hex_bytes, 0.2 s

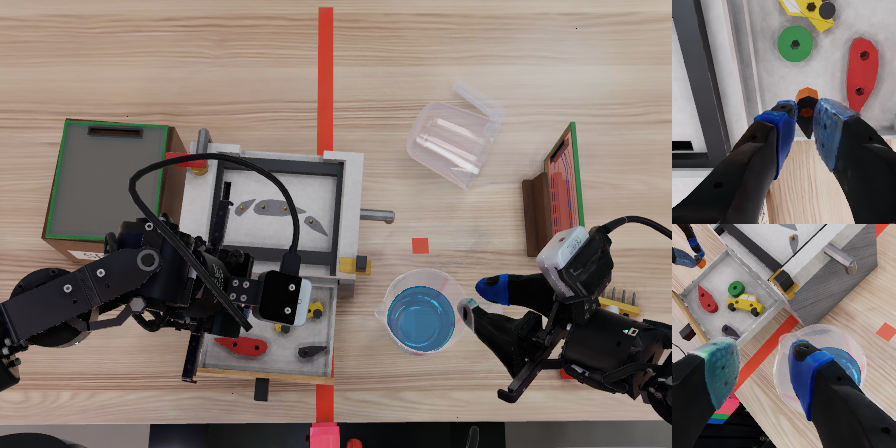R 122 671 138, -74 51 43, 65 37 67, 24. L -96 761 150, 24 97 4, -17 9 -98, 10. Camera 896, 0 96 29, 100 0 0

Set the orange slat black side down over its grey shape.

8356D086194F9088BFA8685D81F77789098989EFFF
